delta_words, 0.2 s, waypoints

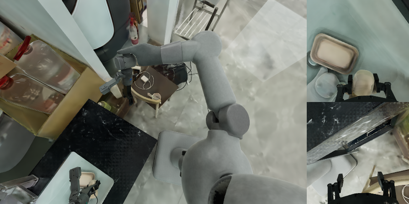R -157 725 253, -12 90 -41, -56 28 78, 69. L -341 812 -223, -15 97 17, 92 7 39, 42. Camera 750, 0 95 31, 100 0 0

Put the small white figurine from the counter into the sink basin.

R right 0 open 1 L left 2 down 37 near 10 ccw 3 close 42
